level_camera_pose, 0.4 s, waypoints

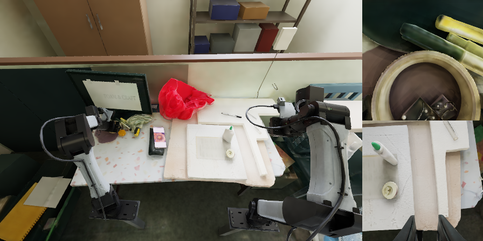R 377 496 370, 2 89 46, 100 1 -5, 21. L -440 786 615, 10 81 57, 99 -1 -16, 95. Camera 814, 1 76 65, 100 -1 0
R594624342502589546600501495021 L390697404510581557599499484095

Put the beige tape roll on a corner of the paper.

R594624342502589546600501494022 L390697404510582556599499485096
